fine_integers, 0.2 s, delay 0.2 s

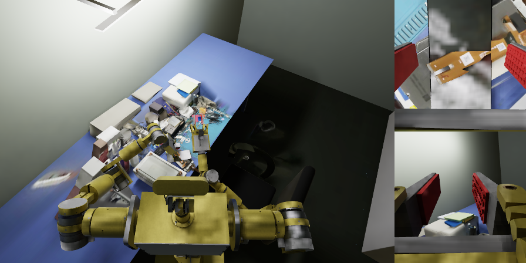R 597 -48 330, 96 10 26, 13 -98 -11, 34. L 511 72 50, 7 -33 -94, -98 -21 0, 81. Camera -185 -44 1312, 57 0 -82, 1 -100 1
59722,-4790,33013,-18150,88,-23469,3423,51113,7221,4967,22499,-18266,3986,8147

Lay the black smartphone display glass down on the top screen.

59725,-4799,33000,-18152,85,-23471,3594,51552,5214,9393,22508,-18147,3998,8297
